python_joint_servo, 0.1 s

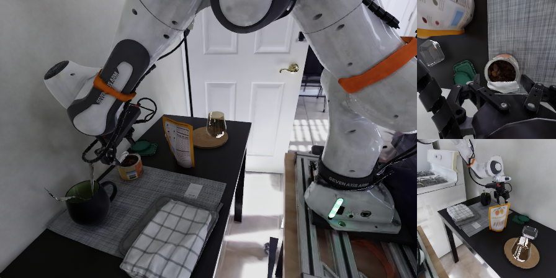R joints 26 41 -22 -95 -8 128 18, 662 19 94, -5 -34 -94, 8 94 -34, 88. Camera 183 508 534, 28 -80 -54, -95 -31 -4
arm.servo_j([0.447, 0.709, -0.376, -1.654, -0.134, 2.230, 0.316])
arm.gripper.move(0.088)

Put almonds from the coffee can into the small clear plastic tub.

arm.servo_j([0.443, 0.731, -0.374, -1.628, -0.147, 2.212, 0.289])
